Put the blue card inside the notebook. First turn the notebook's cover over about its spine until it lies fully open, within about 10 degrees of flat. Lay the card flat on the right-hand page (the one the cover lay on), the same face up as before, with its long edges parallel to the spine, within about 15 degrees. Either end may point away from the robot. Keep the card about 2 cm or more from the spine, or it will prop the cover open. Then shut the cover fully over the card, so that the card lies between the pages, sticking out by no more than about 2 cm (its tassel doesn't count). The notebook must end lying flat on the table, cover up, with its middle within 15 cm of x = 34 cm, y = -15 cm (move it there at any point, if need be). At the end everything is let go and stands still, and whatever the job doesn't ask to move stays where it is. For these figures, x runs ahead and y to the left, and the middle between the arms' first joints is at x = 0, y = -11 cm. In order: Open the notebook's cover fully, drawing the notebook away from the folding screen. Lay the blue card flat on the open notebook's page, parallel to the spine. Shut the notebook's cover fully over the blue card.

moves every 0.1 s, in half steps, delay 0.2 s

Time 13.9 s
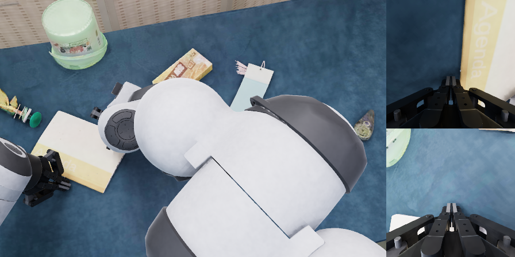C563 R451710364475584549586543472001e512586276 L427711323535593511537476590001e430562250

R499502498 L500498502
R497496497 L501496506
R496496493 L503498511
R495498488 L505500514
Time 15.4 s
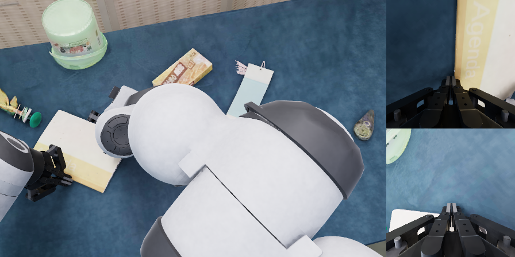C563 R450710361475584549586542471001e511585274 L428710326535593511537476590001e430562251

R497486495 L501502504
R496480493489500503499 L501502504
R496480493480500507499 L501502504
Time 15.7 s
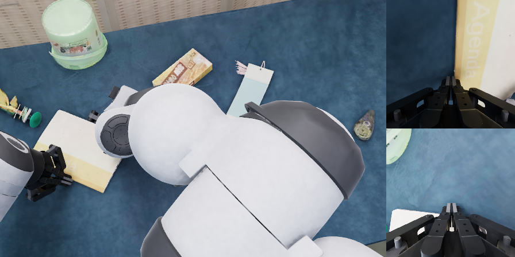C563 R450709361475583549586542471001e513584275 L428710326535593511537476590001e430562251

R496480493472498512499 L502502507
R497484495479498509499 L506500508
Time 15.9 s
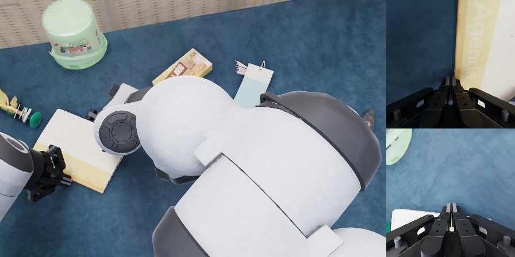C563 R450707361474586545585542468001e520581280 L427711326535593510537476590001e430562251

R498490489475498508499 L503500505
R491482486469498511499
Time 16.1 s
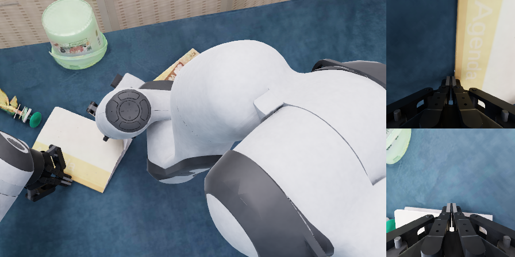C563 R450705361470588537583544465001e530580286 L428711326535593510537476590001e430562252

R491470486461498517499
R492474484459498517499 L503500505
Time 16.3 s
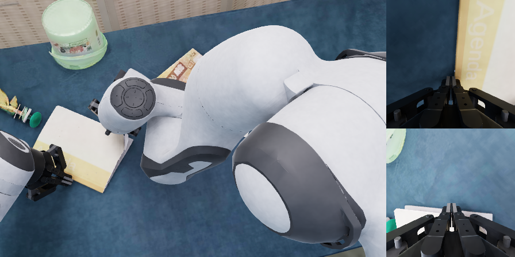C563 R450703361467590530581543460001e539580292 L427711326535593510537476590001e430562252

R492480482461496515499 L503500505
R488480481461496515499 L503498505
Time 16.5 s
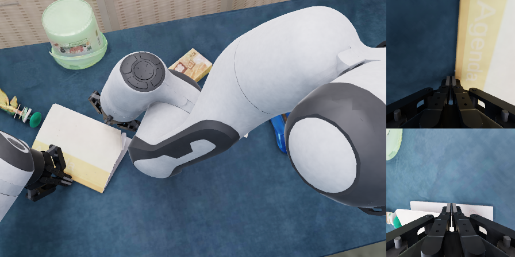C563 R450699360461591517578542454001e550582297 L427711326535593510537476590001e430562252

R487478478461498517499 L503498505
R486478474461498517499 L503498505
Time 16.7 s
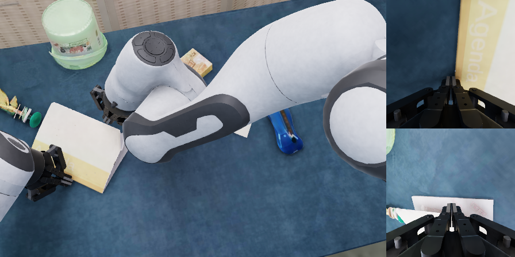C563 R449697359457590506576540449001e558585301 L427711326535593510537476590001e430562252

R488480474463496516499 L503498505
R494478484468498515499
